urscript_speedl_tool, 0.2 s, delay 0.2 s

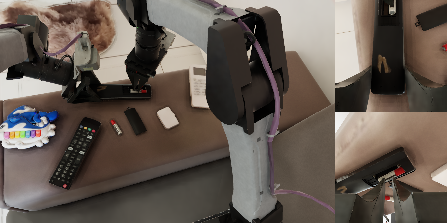R 1 540 351, 0 100 0, 90 0 -43, 10. L -106 559 337, 86 50 11, 12 0 -99, 46. Camera 578, 13 88 45, 99 -15 0

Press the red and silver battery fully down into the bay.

speedl(in_tool([-0.003, -0.002, 0.004, -0.05, -0.02, 0.00]), a=5) # right
rq_move(225) # right
speedl(in_tool([0.000, 0.000, 0.000, 0.00, 0.00, 0.00]), a=5) # left
rq_move(167) # left
